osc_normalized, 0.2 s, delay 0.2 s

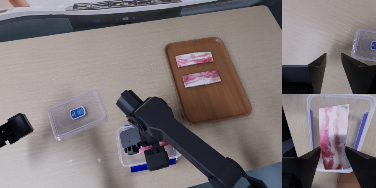R 295 -63 98, -3 -4 -100, 100 0 -3, 51. L 397 359 141, 29 10 -95, 34 -94 1, 30. Camera 153 8 779, 42 -11 -90, -24 -97 1

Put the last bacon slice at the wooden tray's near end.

[0.001, 0.000, -0.004, -0.005, 0.015, 0.000, -0.07, 0.000, 0.000, 0.000, 0.000, 0.000, 0.000, 0.30]
